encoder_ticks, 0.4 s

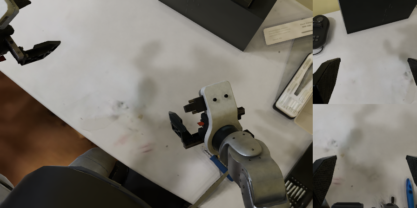R joints -29 -28 37 -3 38 48 12, 257 -2 107, 31 64 -71, 76 -62 -22, 82. L joints 5 28 43 -28 4 51 -73, 233 275 219, 74 -33 -58, -39 -92 3, 82. Camera 111 -10 845, 16 9 -98, 50 -86 0
1718,1728,2470,2011,2481,2593,2186,82,2102,2372,2543,1727,2096,2624,1215,82

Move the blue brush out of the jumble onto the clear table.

1535,1649,2693,2119,2663,2663,2069,82,2102,2372,2543,1727,2096,2624,1215,82
